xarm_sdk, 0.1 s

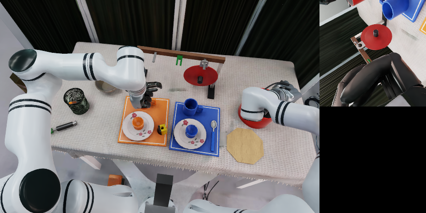R 473 -365 136, 39 31 -87, 63 -78 0, 8, tips -19 103 107, -39 112 132, -37 79 86, -44 88 62, -63 86 55. L 405 65 215, 69 -64 -34, 10 55 -83, 26, tips 5 94 113, 25 118 141, 24 83 82, 40 84 70, 57 81 61. Camera 5 1 834, 47 7 -88, 15 -99 0
right.set_servo_cartesian([473.2, -365.4, 136.2, 179.8, -29.9, 38.9])
right.set_gripper_position(62)
right.move_thumb(-18.6, 103.4, 107.4)
right.move_index(-39.3, 112.1, 131.8)
right.move_middle(-36.9, 78.9, 86.1)
right.move_ring(-44.1, 87.6, 62.0)
right.move_little(-63.3, 85.8, 54.7)
left.set_servo_cartesian([405.0, 64.8, 214.9, -112.4, 26.6, -143.2])
left.set_gripper_position(220)
left.move_thumb(4.6, 94.0, 113.0)
left.move_index(24.8, 117.7, 141.0)
left.move_middle(24.2, 83.2, 81.7)
left.move_ring(39.9, 83.9, 69.9)
left.move_little(57.1, 81.4, 60.8)

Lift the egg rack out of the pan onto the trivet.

right.set_servo_cartesian([474.0, -365.5, 167.1, 179.8, -30.1, 38.8])
right.set_gripper_position(0)
right.move_thumb(-18.6, 103.4, 107.5)
right.move_little(-63.3, 85.8, 54.8)
left.set_servo_cartesian([405.1, 64.7, 214.8, -112.5, 26.6, -143.3])
left.set_gripper_position(254)
left.move_thumb(4.4, 94.4, 112.1)
left.move_index(24.8, 117.6, 140.9)
left.move_middle(24.1, 83.2, 81.6)
